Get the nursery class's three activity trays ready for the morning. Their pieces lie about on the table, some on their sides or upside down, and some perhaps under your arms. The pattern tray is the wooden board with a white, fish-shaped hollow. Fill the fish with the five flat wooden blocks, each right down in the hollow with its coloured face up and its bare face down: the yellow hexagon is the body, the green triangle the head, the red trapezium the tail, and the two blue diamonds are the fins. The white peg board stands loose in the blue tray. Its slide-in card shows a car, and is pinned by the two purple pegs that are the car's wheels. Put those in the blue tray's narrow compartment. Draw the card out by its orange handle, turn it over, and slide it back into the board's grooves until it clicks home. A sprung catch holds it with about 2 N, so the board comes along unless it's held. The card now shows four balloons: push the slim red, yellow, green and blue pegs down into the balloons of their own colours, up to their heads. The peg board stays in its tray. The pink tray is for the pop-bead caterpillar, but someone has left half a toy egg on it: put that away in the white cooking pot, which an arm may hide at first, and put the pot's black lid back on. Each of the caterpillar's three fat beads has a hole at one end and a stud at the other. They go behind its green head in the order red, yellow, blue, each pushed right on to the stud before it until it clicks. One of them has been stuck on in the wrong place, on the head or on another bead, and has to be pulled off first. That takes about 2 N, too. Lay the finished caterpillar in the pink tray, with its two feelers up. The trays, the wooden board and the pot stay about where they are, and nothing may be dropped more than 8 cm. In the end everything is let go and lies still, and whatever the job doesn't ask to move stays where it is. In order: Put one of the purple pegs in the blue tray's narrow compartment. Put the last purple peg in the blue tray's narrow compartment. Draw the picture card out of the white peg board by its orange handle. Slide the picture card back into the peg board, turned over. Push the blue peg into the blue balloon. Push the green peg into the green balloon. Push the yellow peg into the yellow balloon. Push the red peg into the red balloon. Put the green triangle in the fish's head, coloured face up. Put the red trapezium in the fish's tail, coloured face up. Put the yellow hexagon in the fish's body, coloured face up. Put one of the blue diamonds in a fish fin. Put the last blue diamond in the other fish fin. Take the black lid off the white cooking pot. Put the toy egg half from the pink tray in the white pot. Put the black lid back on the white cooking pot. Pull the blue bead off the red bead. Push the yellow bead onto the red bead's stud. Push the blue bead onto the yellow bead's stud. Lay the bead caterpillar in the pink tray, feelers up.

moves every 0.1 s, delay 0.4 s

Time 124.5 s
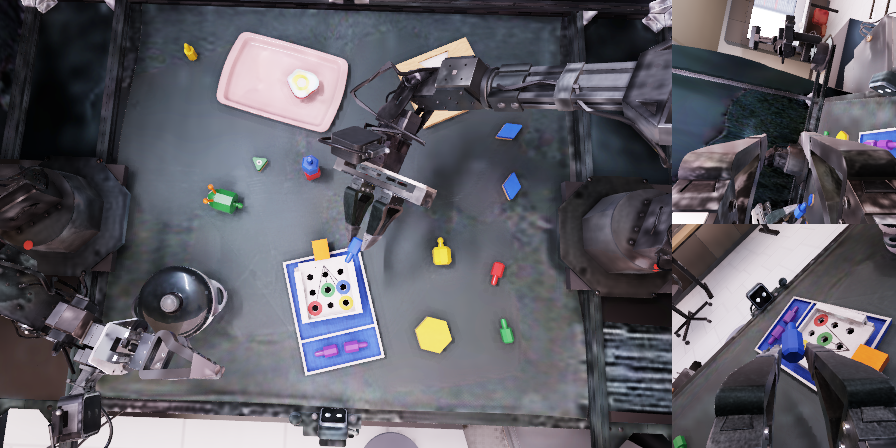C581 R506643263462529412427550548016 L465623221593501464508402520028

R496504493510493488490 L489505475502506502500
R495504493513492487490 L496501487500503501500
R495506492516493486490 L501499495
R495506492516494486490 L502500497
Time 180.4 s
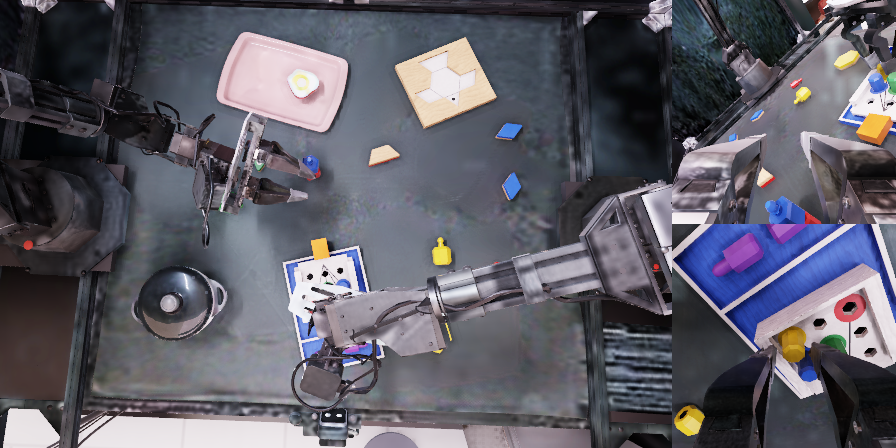C581 R504666243501600501406501533025 L490646286593520470536440571028

R516485508495523500500
R516489510496523500500
R516491510496523500500
R517493508496523499500
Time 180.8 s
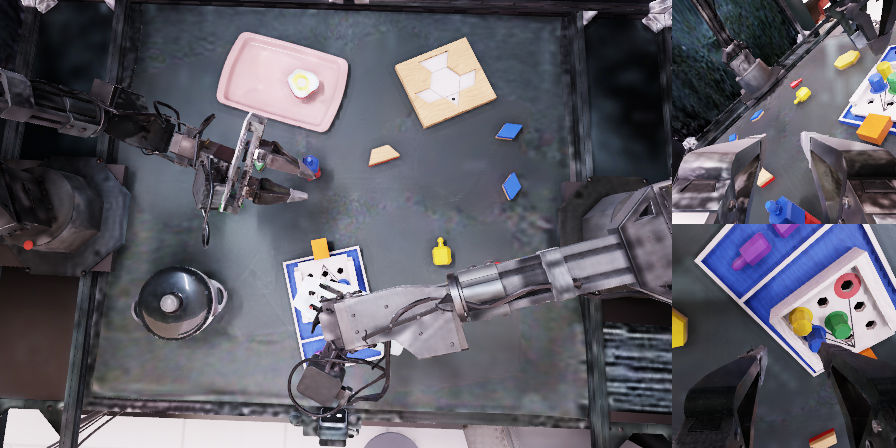C581 R507657242501600498411501546040 L490646286593520470536440571028

R516495507496522499500
R515497508496522499500
R515498508496523498500
R515500509496523497500
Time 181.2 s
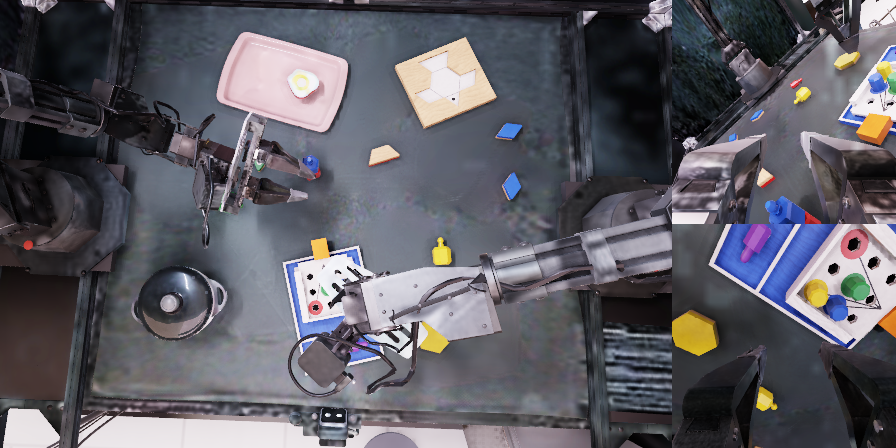C581 R514654244500600494427504569040 L490646286593520470536440571028

R515501509496523497500
R515502508496522497500
R515501508497522497500
R515503508497523497500
